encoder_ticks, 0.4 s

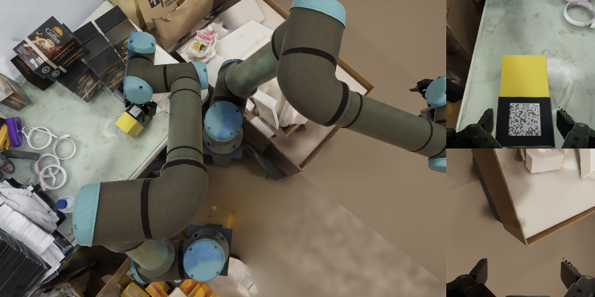R joints -97 -68 84 -96 -71 -40, -613 -359 186, 13 -35 -93, 51 -78 36, 88. L joints 11 -68 98 262 -73 -321, 310 -233 92, 23 40 -89, 86 -50 -1, 78. Camera -33 43 1172, 2 -17 -99, -99 -13 0
944,1274,3001,951,1237,1591,88,2175,1272,3158,5027,1221,-1602,78

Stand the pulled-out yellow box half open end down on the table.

944,1274,3001,951,1237,1591,88,2140,1344,3087,5164,1287,-1682,78
